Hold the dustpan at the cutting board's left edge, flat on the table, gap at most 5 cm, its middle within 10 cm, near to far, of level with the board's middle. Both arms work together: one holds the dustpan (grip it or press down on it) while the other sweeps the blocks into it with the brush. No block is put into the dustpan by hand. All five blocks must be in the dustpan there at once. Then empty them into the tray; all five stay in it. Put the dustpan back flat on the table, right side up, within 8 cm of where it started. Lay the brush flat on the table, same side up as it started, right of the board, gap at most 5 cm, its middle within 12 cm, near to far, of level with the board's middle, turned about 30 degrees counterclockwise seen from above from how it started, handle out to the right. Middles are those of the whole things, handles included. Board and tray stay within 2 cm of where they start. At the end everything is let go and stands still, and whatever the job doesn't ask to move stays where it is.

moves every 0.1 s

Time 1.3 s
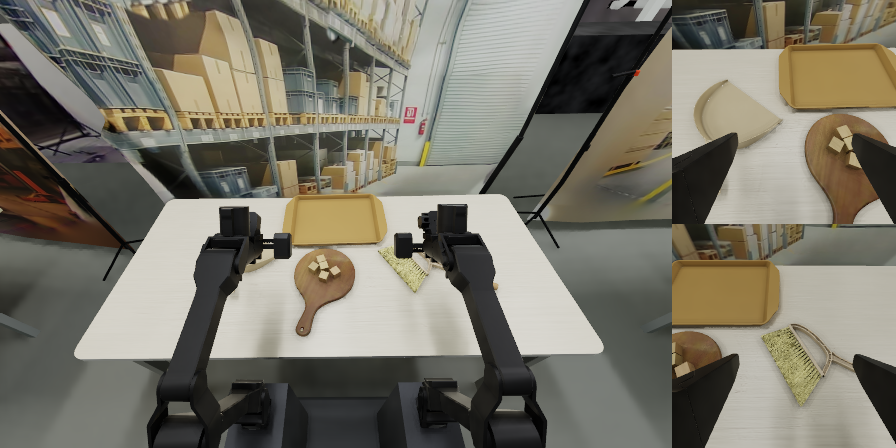C547 R558641367499568573600498502086 L448639367501566575600501498086

L489514507497497503500
L462549520490489509500
L430589525481481516500
L412612513475477520500
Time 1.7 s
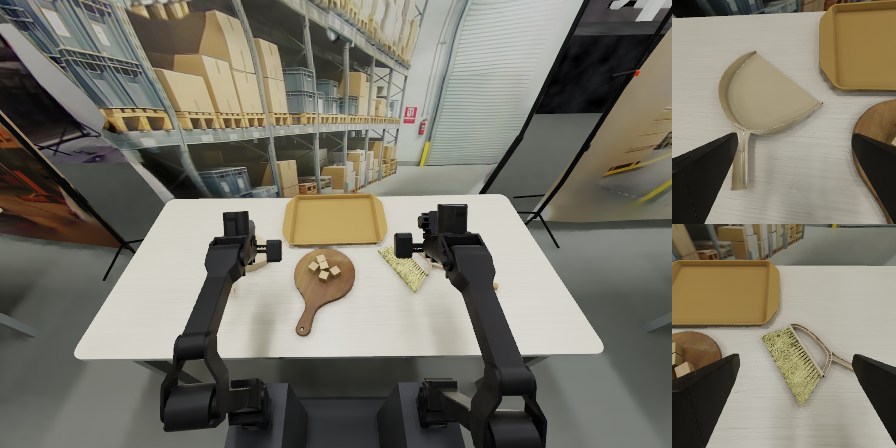C547 R558641367499568573600498502086 L434657373484575564599512510086

L419605493475480519500
L446571485482487512500
L477529491492495505500
L495504498
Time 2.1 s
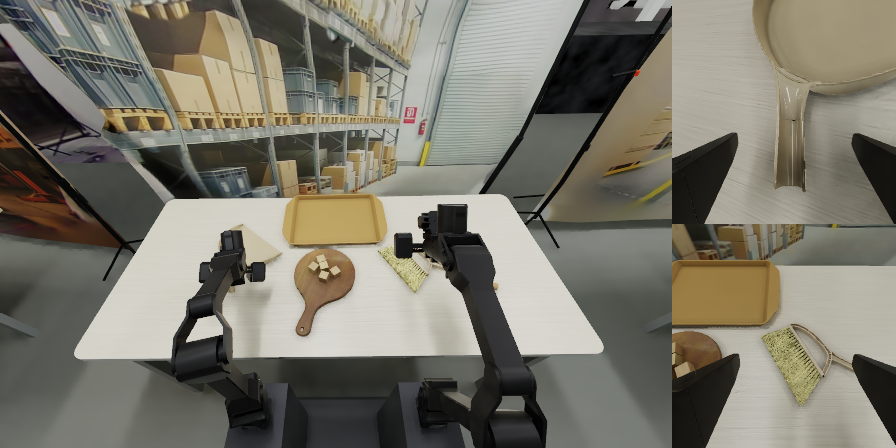C547 R558641367499568573600498502086 L411688369460583538591534522086

L500498501
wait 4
R501501502499499499500
R503506509497497497500
R506512517493495495500
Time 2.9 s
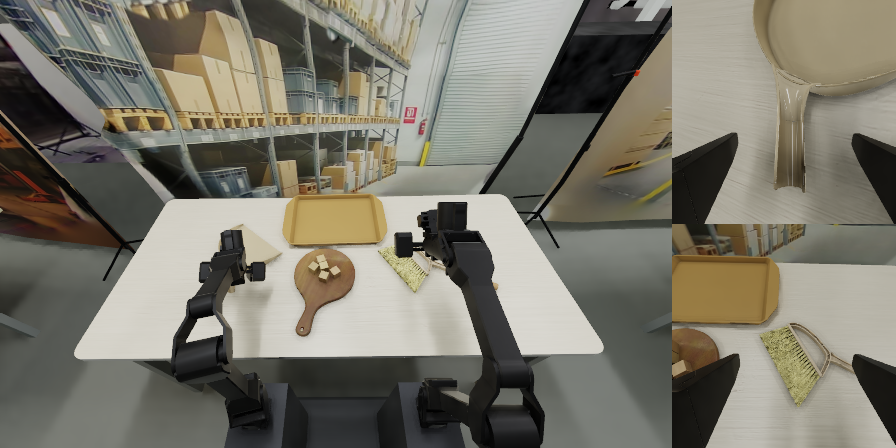C547 R559642369499570571600496505086 L411688370460583539591534522086

R510519525490492493500
R515526530488489492500
R519533534487486492500
R522540536486485493500
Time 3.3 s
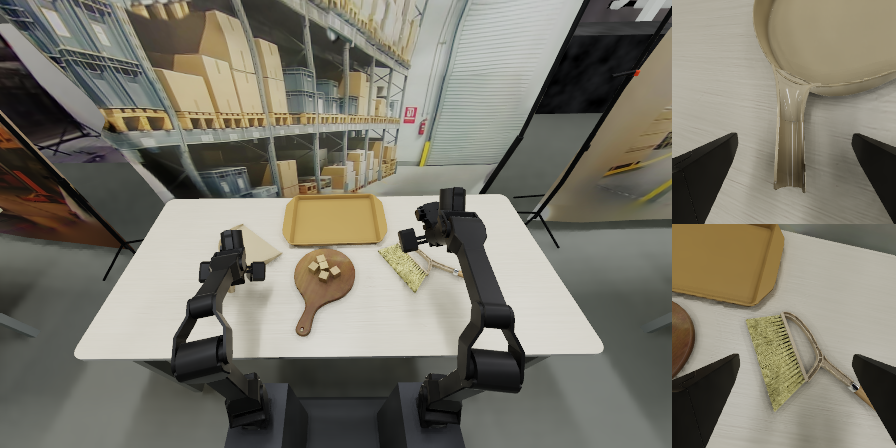C547 R564652380497580560597489520086 L411688370460583539591534522086

R525547535485484494500
R527551532486483496500
R528553528488483498500
R526552523489484500500
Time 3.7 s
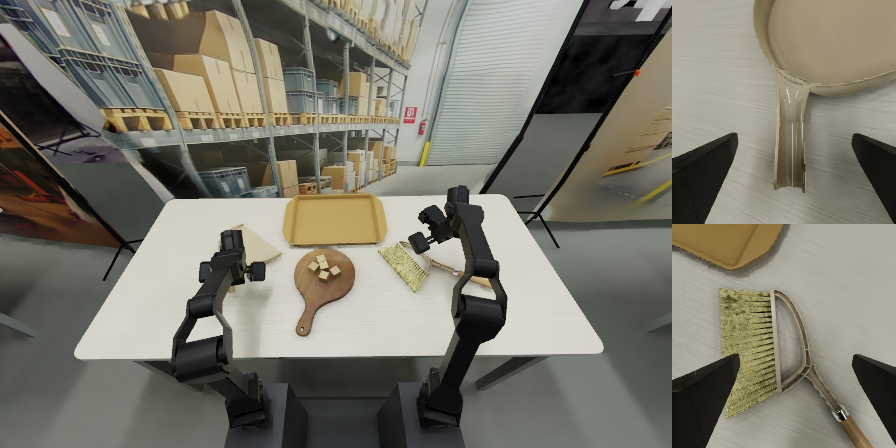C547 R576675394488591540588491546086 L411688370460583539591534522086

R524549517491486501500
R520543511493489502500
R516533507496492502500
R509519504498495501500
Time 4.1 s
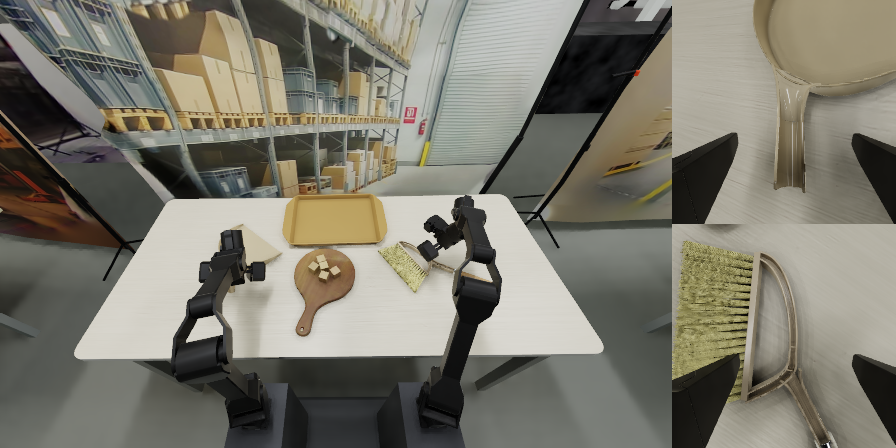C547 R583690398481594530581498558086 L411688370460583539591534522086

R503507502
hold
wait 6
R501500500 L499501500
R500502500 L499503501
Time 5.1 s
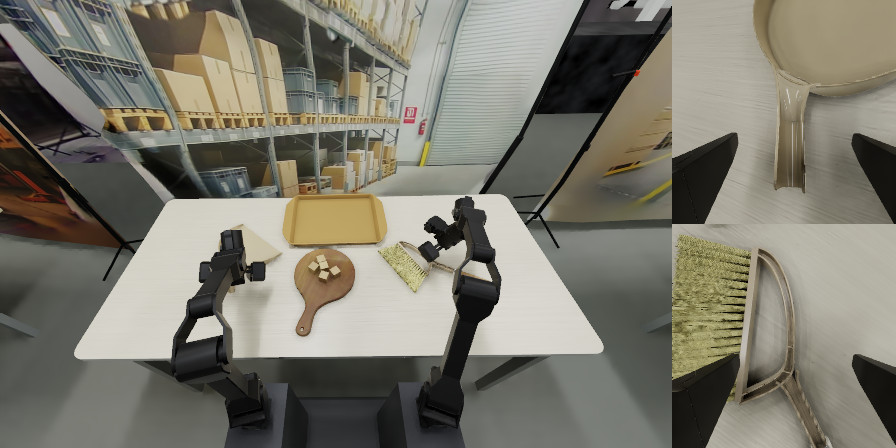C547 R583692398480594529580498560086 L411688370460583539591534522086

R499504501500500500460 L498505502500499500461
R498507503500499500460 L497508503500500500461
R497509504500499500460 L495509504500500500476
R496510504500500500480 L494510505
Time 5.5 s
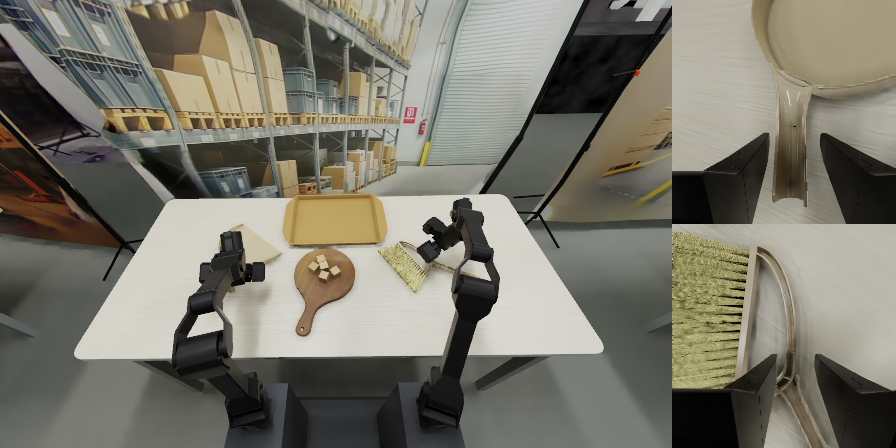C547 R582695399480594529580498560030 L410691371459583539591534522044

R497509504 L495511505500500500508
R498510504 L495512505
R499507502 L497508503
R498505502 L498506503
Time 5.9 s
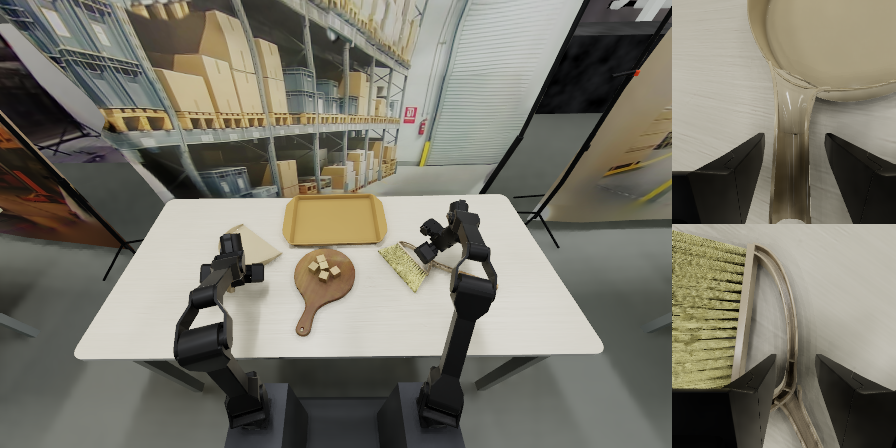C547 R581698400480594529580498560029 L408695372459583539591534523045

R498506502 L497507503
R498507502 L496507503
R499506502 L496507503
R499506502 L497506503
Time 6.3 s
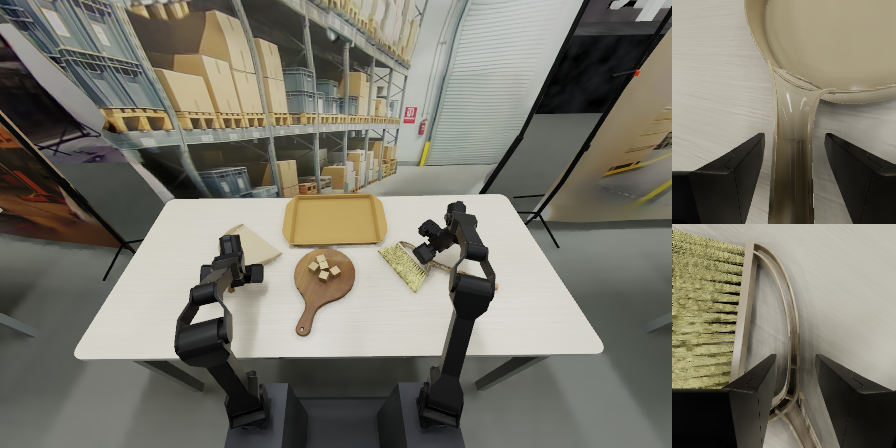C547 R581699401480594529580498560029 L407697373459583539591534523045

R499506502 L497506504
R499506502 L498506503
R500505502 L497505503
R500504501 L498504502
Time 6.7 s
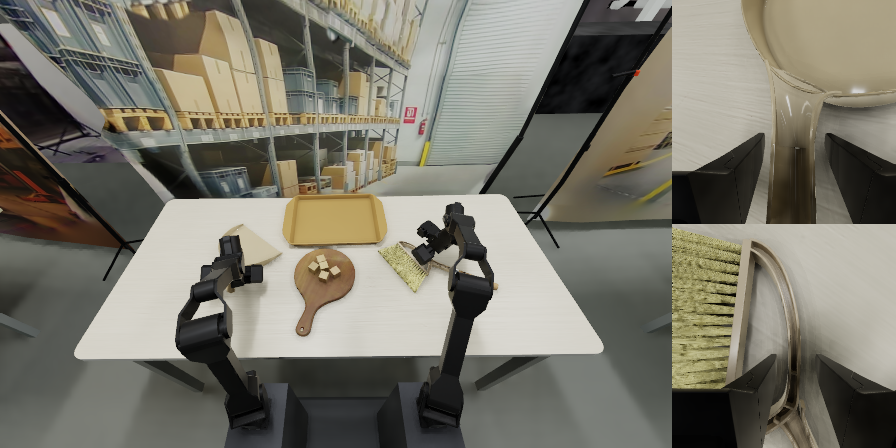C547 R580702402480594529580499560029 L406699375459583539591534523045

R500504501 L498504502
R499504501 L498504502
R499504501 L498504502
R499503501 L498503502
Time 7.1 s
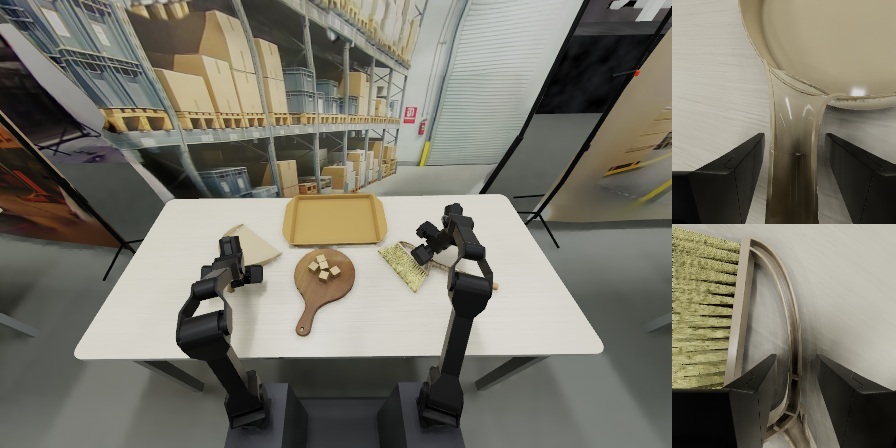C547 R580703402480594529580498560029 L405701375459583539591534523045

R500503502 L498503502
R500503501 L499503503
R499504501 L499504503
R499504501 L498504502
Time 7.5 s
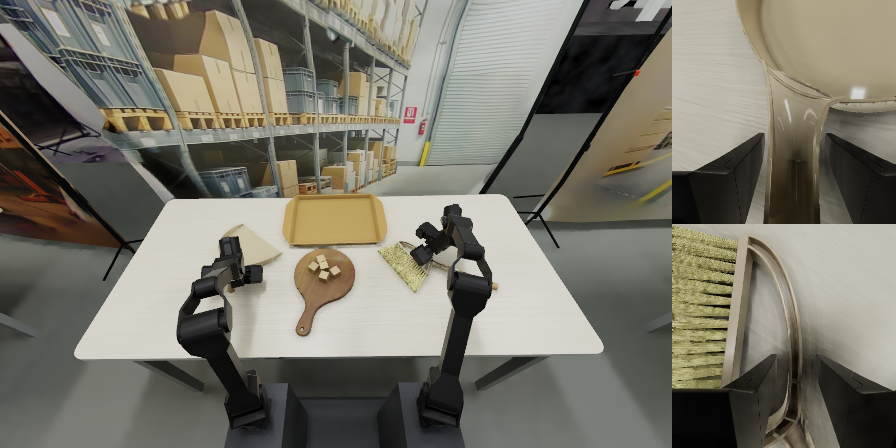C547 R580704403480594529580498560029 L404702376460583538591534523045

R500503501 L498503502
R500503501 L498502502
R500503501 L498502503
R500502500500499500471 L499502502500500500460
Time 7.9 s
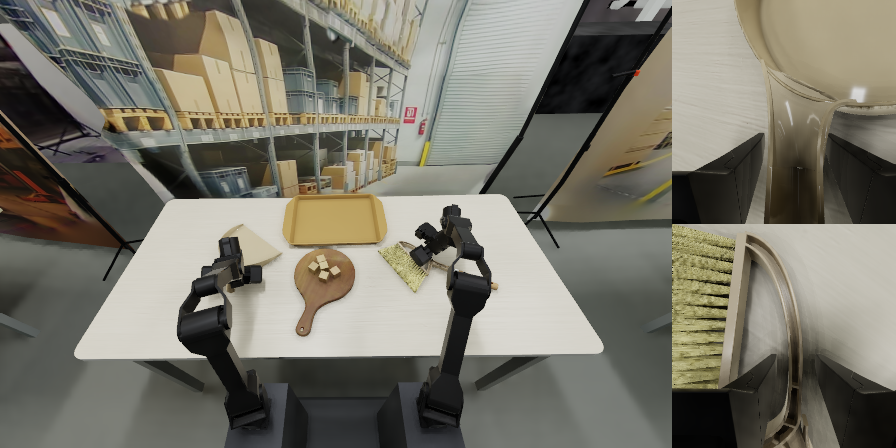C547 R579705403480594529580498560029 L404703376460583539591534523045

R500502500500499500471 L500501501500500500460
R500501500500500500486 L501501500500500500470
L500501500500500500483
L500501499499500500483
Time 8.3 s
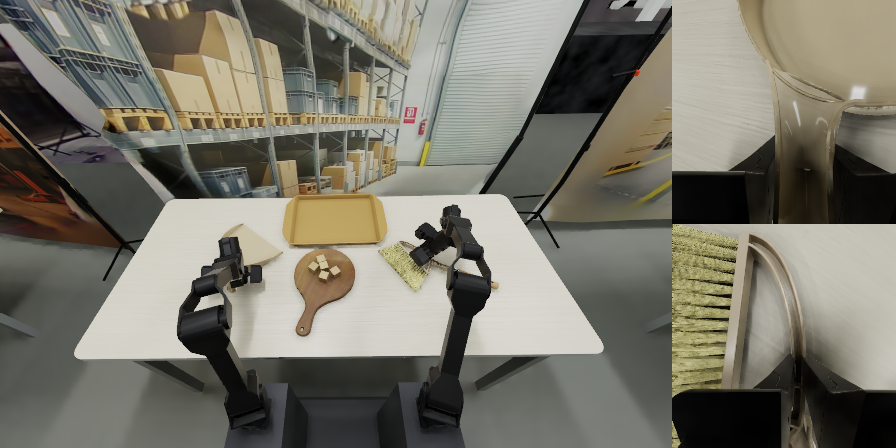C547 R579705403480594529580499561003 L403703377459583539591534523018

L500501500499500500483
hold
hold
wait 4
R500496499 L501495499
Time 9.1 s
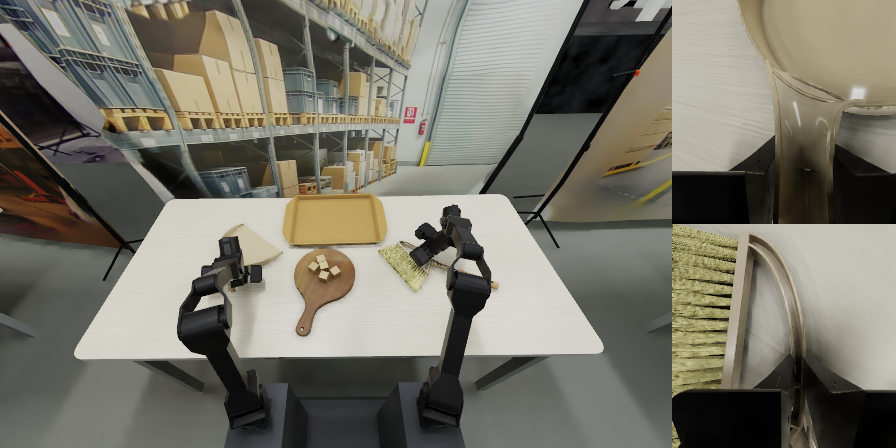C547 R579705403480594529580499561003 L404703377459583538591534523018

R500491497 L502492497
R495482495 L505483492
R491475494500501500497 L506475490501501500490
R482470494501502500497 L507472485501503500490
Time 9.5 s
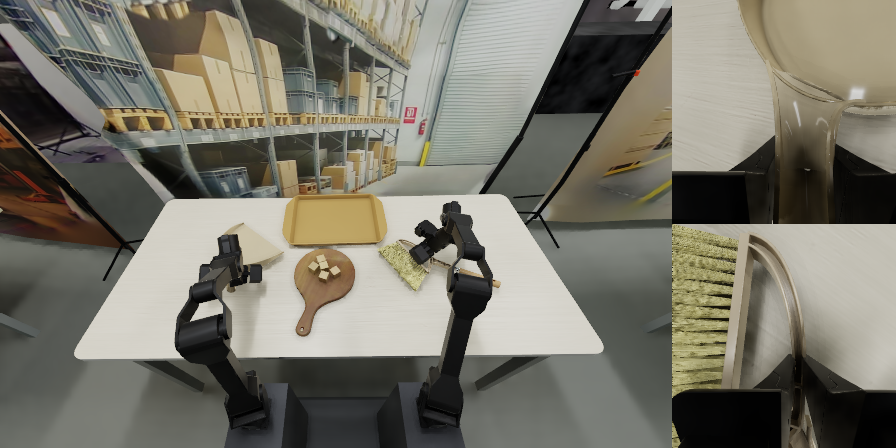C547 R577699401480594528580499560003 L406697373460583538592534521016

R477469495501503499497 L508474482501504500490
R479477497501503499497 L506482486501505501487
R485486498 L503490491501504500491
R489490499500502500497 L502496492500503500492
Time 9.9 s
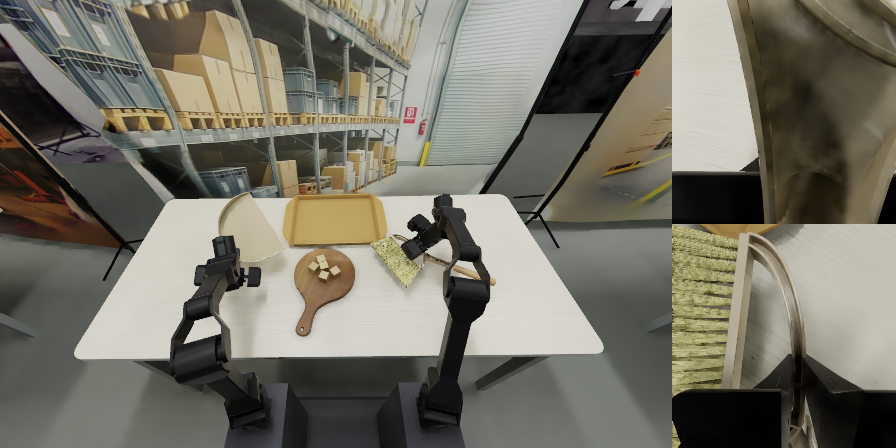C547 R570691400482594529582497558003 L408691368462583540593534516010

R491493500 L501495496501503500492
R490493499501502500497 L500499493500505500492
R489493498501502500497 L499502490500507500492
R487495499501503499497 L499504489500509501492
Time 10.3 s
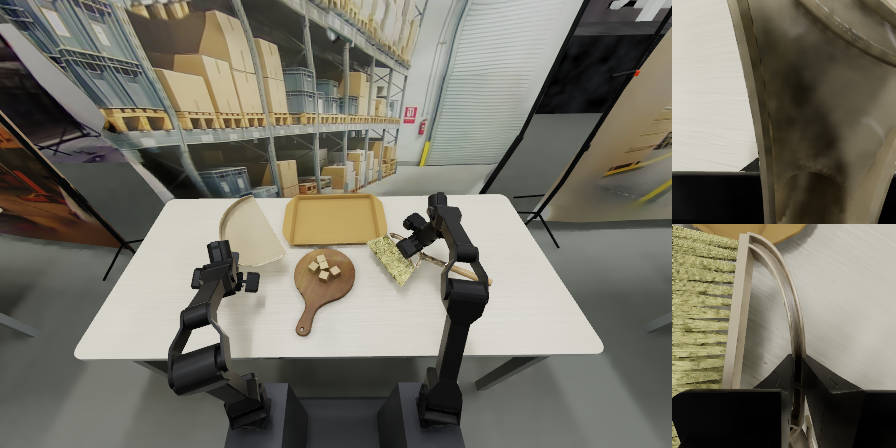C547 R566689399484594530583497555003 L408692364465584543594534509010

R487498498501504499497 L499504490501509501492
R487501497501504499497 L499505490501509501492
R488500498501504500497 L500505491500509500492
R488500498501504500497 L500504492500509500492
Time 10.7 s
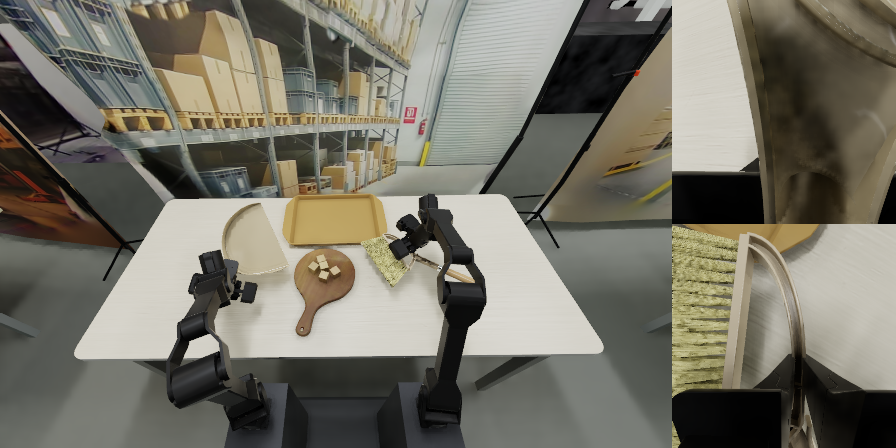C547 R561690398487594532586495551003 L408694360471584546594534497010

R487500497501505499497 L500504492501509500492
R487500497501504499497 L500505492501509501492
R487500498501504499497 L501505493500510501492
R488500497501504499497 L501504493500510500492
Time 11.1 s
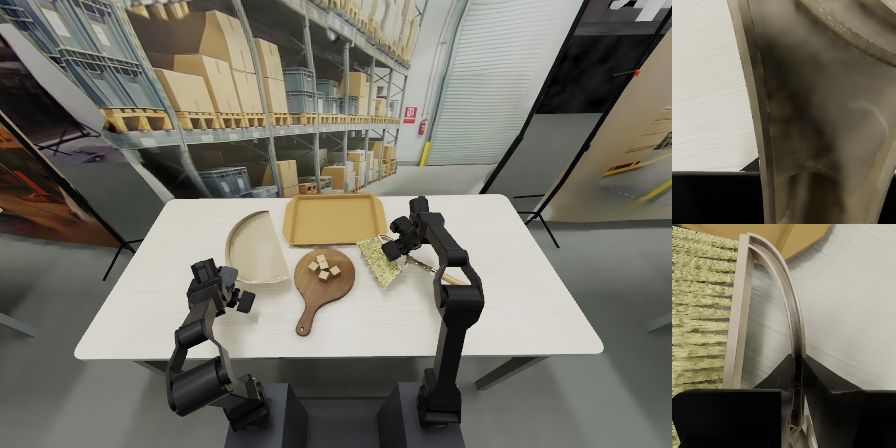C547 R556690396490594533589493546003 L408697356478584550593534485010

R487500498501504499497 L502505493500509500492
R487501497501504500497 L502505493501509500492
R487501497501504500497 L503505494501509501492
R487500497501505499497 L502504494501509501492
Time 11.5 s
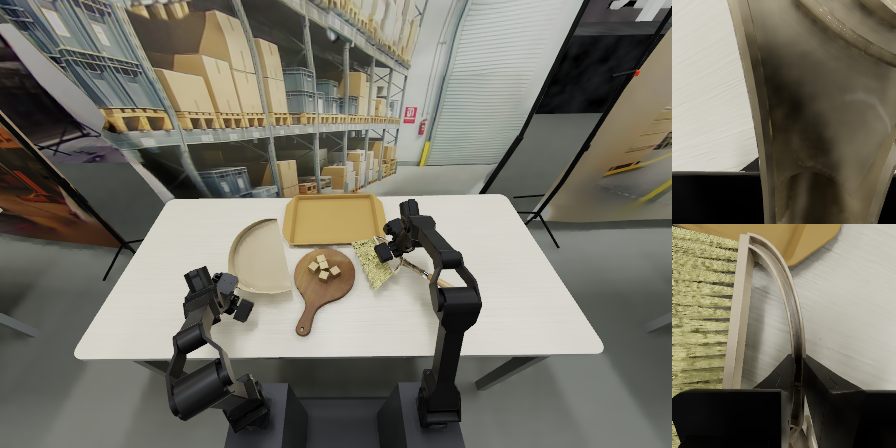C547 R551691395493594534591492541003 L409699353484584552590534473010

R487500498501504499497 L503505495500509501492
R492499499 L502503497500506500492
R493500499501502500497 L501502498501505500492
R492500498501503499497 L502502497501505500492
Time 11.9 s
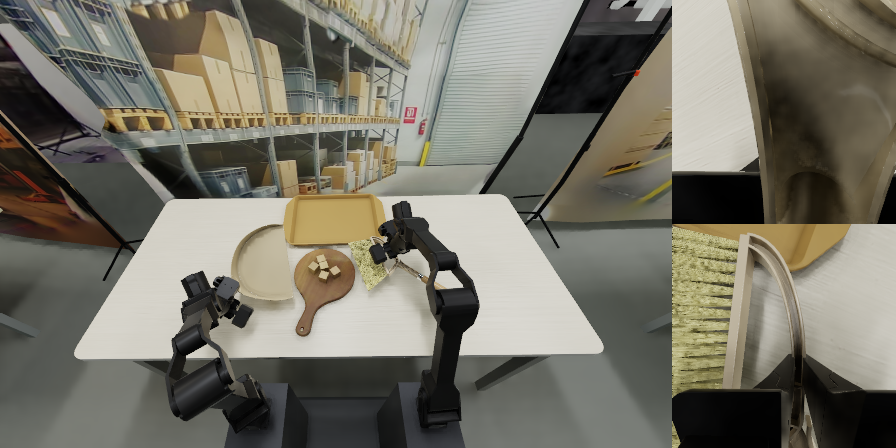C547 R547692394496594535592490537003 L410701351489584554588534466010

R491500498 L502503497500505500492
R493499499501503500497 L503502498500505500492
R493499499 L503502499501504500492
R492499499501502500497 L503502499501504501492
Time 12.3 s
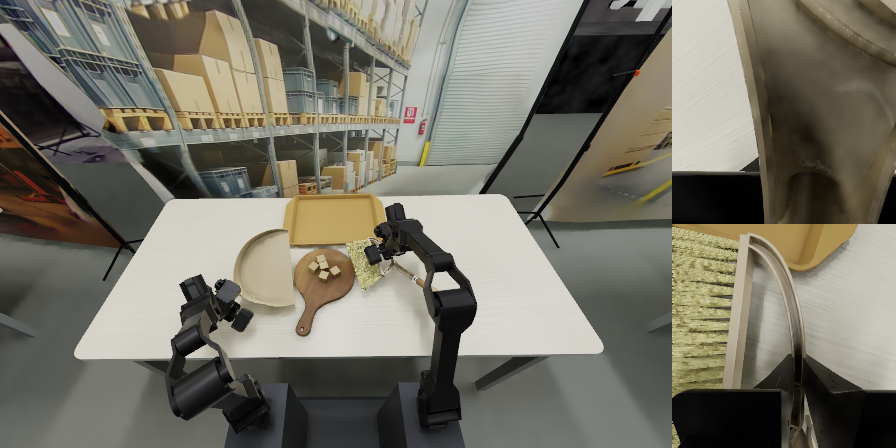C547 R544693393497594535594490534003 L412702350493584554586533461010

R494499499501502500497 L502501499500504501492
R495500499 L502501499
R494498499501502500497 L502500500
R495498500 L503500501501501500492
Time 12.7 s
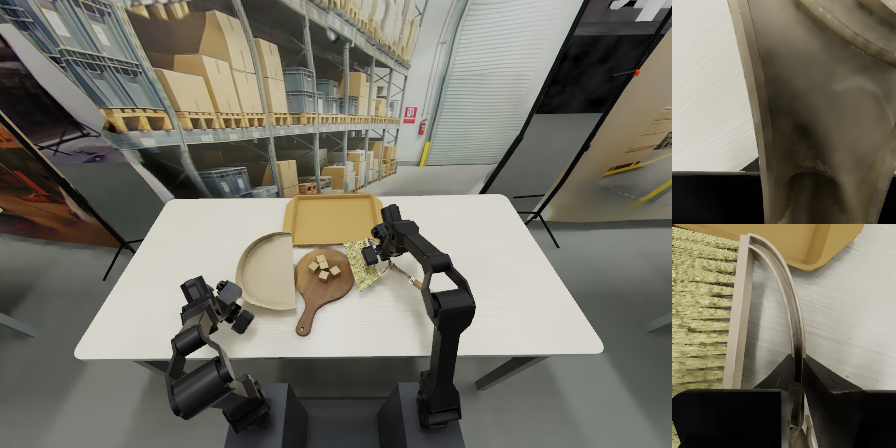C547 R542693392499593536594489532003 L413703350494584554584534457010

R495499500500502500497 L502499501
R495499499 L502500500501502500492
R496499499501501499497 L502499500
R496499499501501500497 L503499501
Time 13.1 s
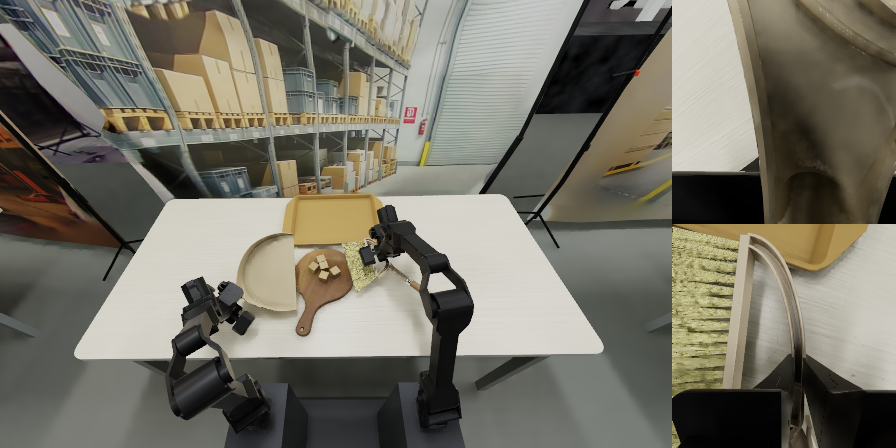C547 R540693392500593536595488530003 L414704350495584555583534456010

R496500499 L502499502
R495498500501502500497 L502499502
R495499500 L502499501
R496499500 L503499500
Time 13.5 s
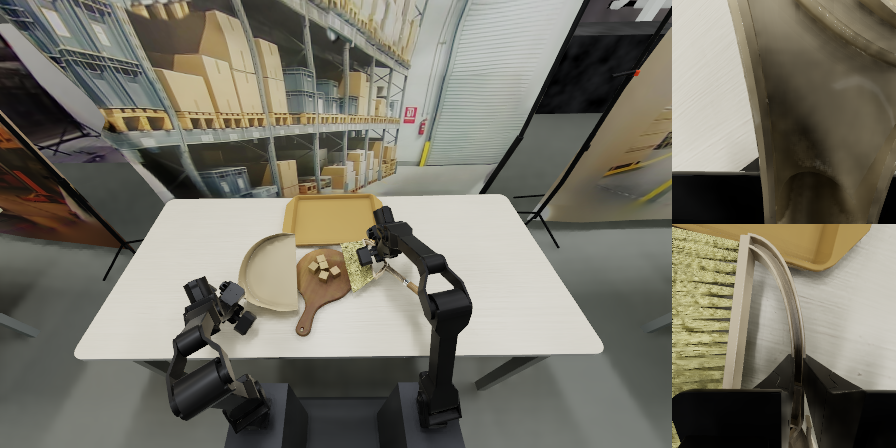C547 R538693391501593536595488528003 L415704350495584555583534456010

R497499499 L502499501
R496498499500501500497 L501499501
R497498500 L501498501
R499498501
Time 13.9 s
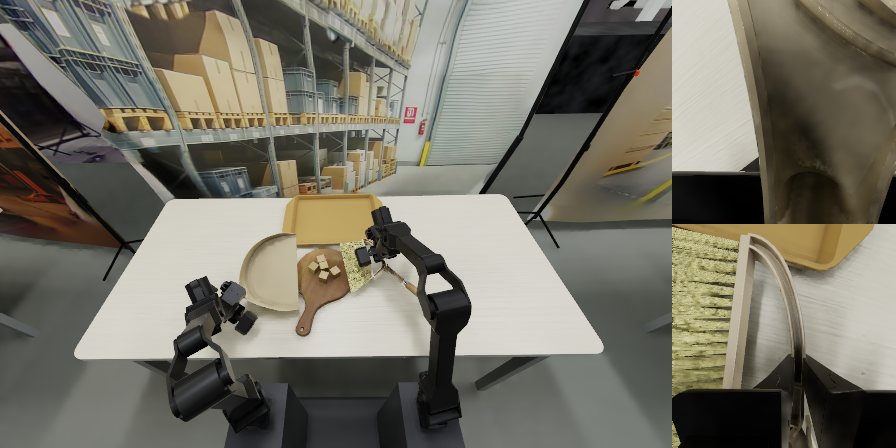C547 R537693391502593536595488528003 L415704350495584555583534456010

hold
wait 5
L499501499498500500492
L498501499496499501492
L496501497493498502492
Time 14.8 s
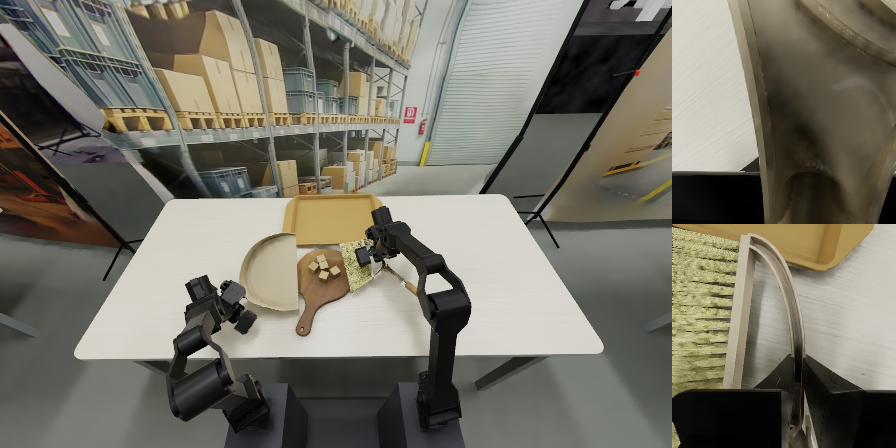C547 R537693391502593536595488528003 L415704350494585552583533455010

L493501495491497503492
L493501494490497504492
L493501494490497504492
L494501495491497503492
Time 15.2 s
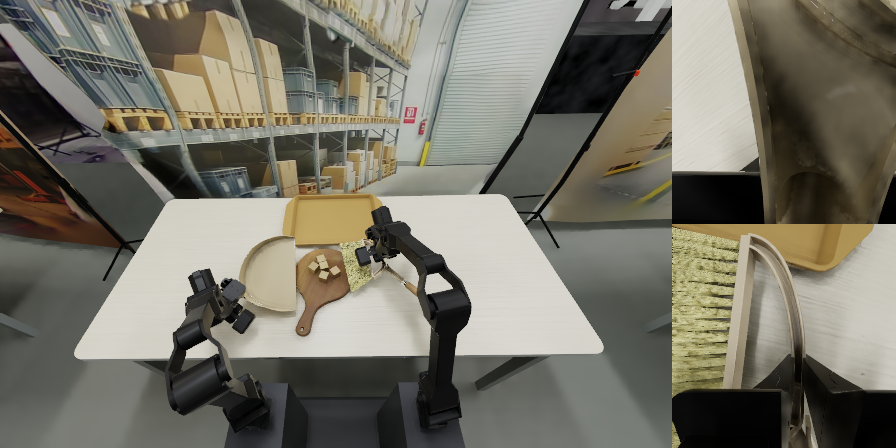C547 R537693391502593536595488528003 L412704347488591540583531454010

L495500496493498502492
L496500497494498502492
L496500497494498502492
L496500497494498502492
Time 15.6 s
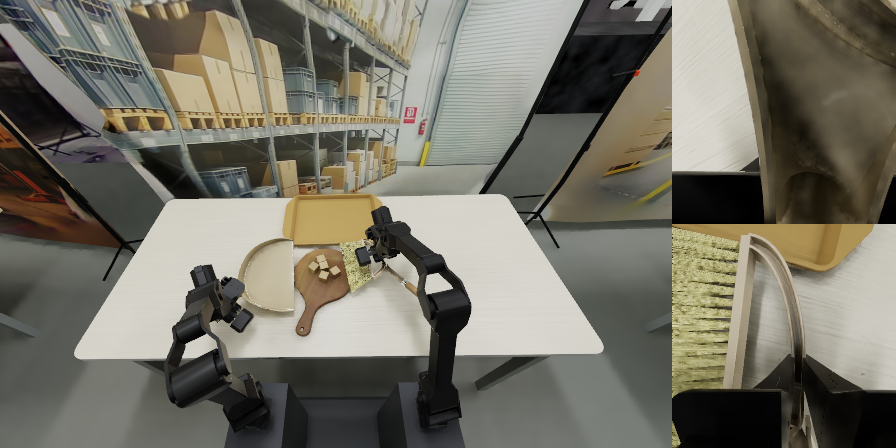C547 R537693391502593536595488528003 L411704346485593532583530453010

L496501496494498502492
L496501497494498502492
L497500498497499501492
L497500498496499501492
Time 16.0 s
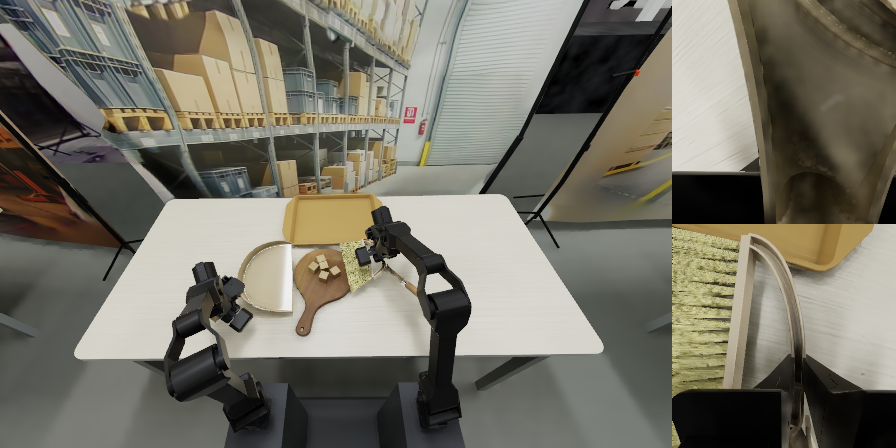C547 R537693391502593536595488528003 L409705345482595524584528453010

L497501497495499502492
L497501497494499503492
L496501496494498502492
L497500498495498501492
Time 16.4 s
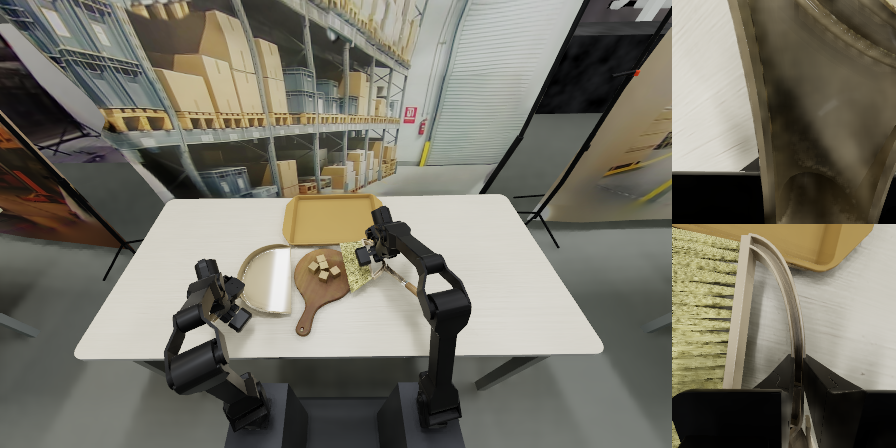C547 R537693391502593536595488528003 L408705343479596516584527453010

L498500498495498502492
L498501498493498503492
L499500498494499503492
L500501499496500502492
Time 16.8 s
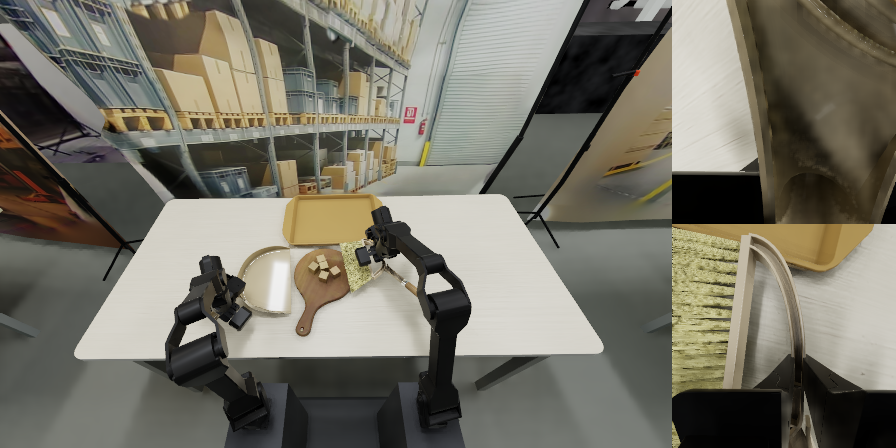C547 R537693391502593536595488528003 L407705343476597509584526453010

L500501499498500502514
hold
L500501499499500500512
hold
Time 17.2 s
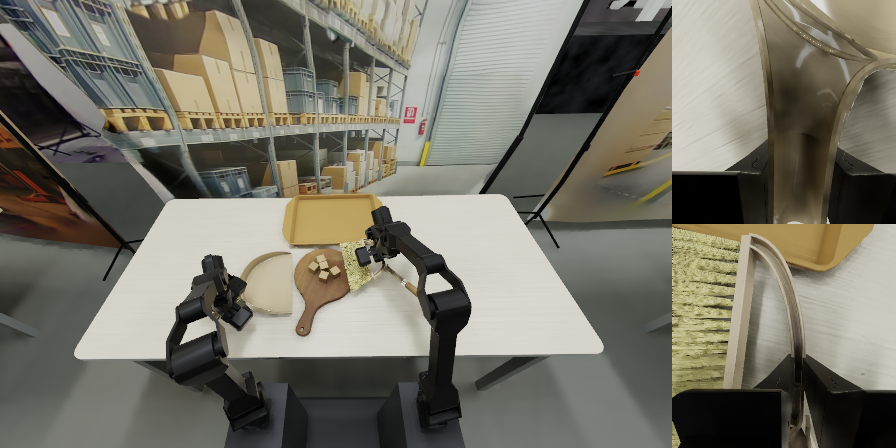C547 R537693391502593536595488528003 L407705343474596508584526452021

hold
hold
hold
hold
L500500500500500500512
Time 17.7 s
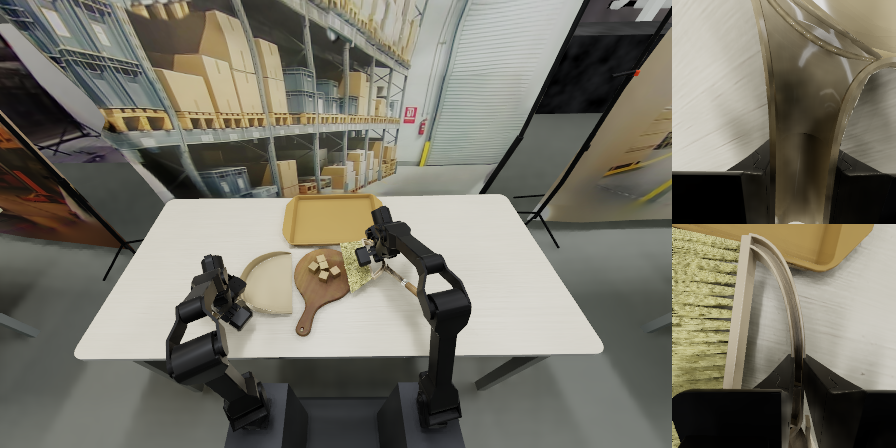C547 R537693391502593536595488528003 L407705342474596507584526452020

L501500500500500500512
L500500500500500500505
hold
hold
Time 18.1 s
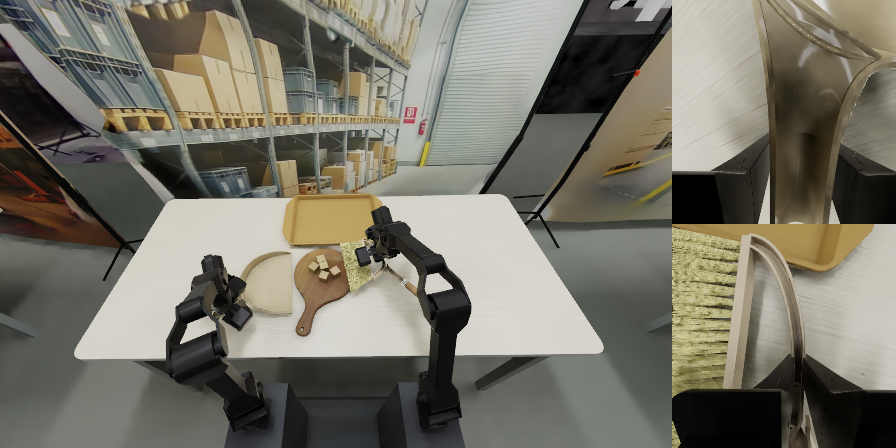C547 R537693391502593536595488528003 L407705342474596507584526452032

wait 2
L500500500500500500510
L500500500500500500510
L500500500500500500506
hold
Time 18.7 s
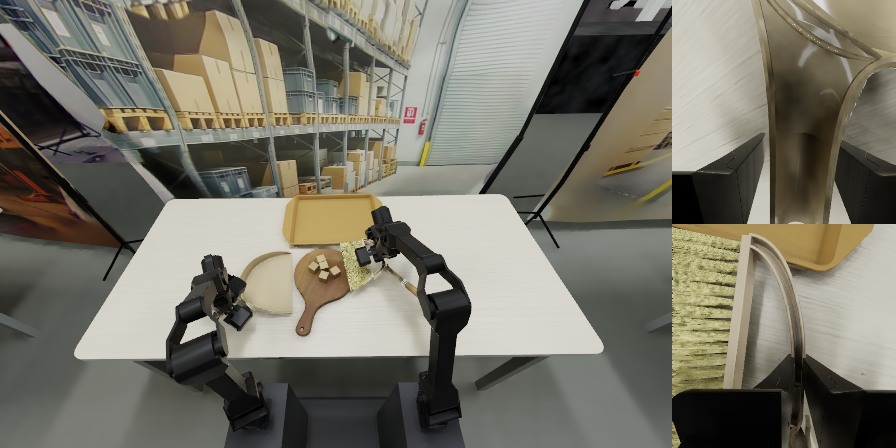C547 R537693391502593536595488528003 L407705342474596507584526452043

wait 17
L501499501502500500500
L501499502503501499500
L502498504506502498500
L502498505509503496500
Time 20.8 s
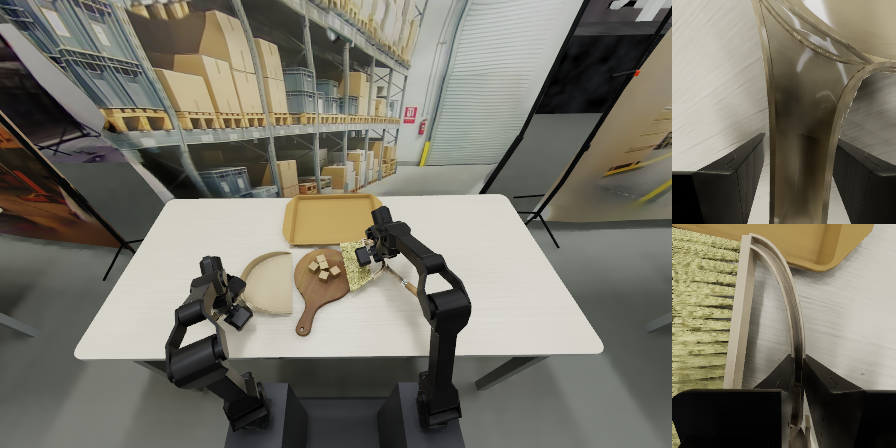C547 R537693391502593536595488528003 L408705344477596513584527452043

L503498505511504495500
L504497506512505496500
L503497505510504497500
L502497505509503497500
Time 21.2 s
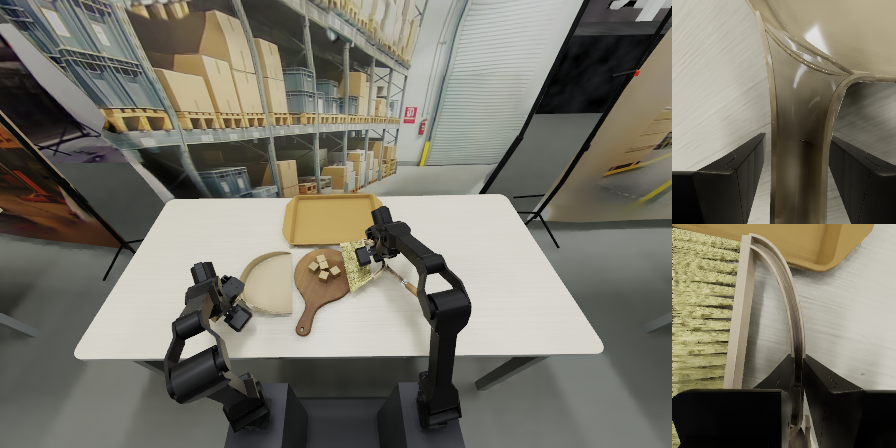C547 R537693391502593536595488528003 L409704346483594529583529452043

L503498504509503497500
L503498504509503496500
L502498503506502497500
L502498504506502498500
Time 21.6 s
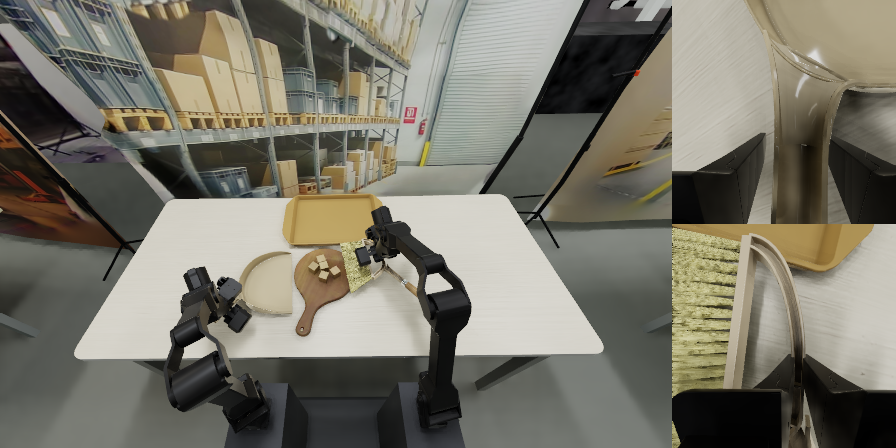C547 R537693391502593536595488528003 L410703347489591539583531453043

L503499504507503498500
L503498504508503497500
L502498504507503497500
L502498504507502498500
